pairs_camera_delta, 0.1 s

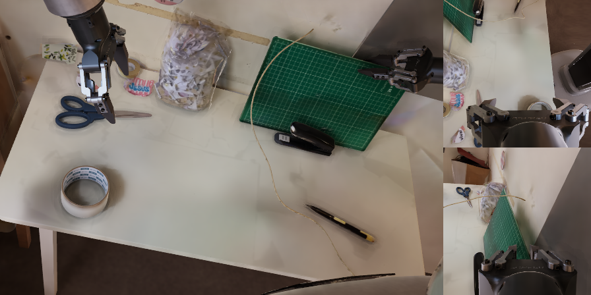R 286 -162 985, -84 -15 53, 40 -82 40, 23. L -155 -76 768, 14 62 77, -7 78 -62, 102. Camera 846, 27 -52 -81

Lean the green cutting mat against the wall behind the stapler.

R: position x=-2 y=-7 z=+3 rotation rx=+2.0 ry=+1.7 rz=+3.8 grip=+1 | L: position x=+0 y=+0 z=+0
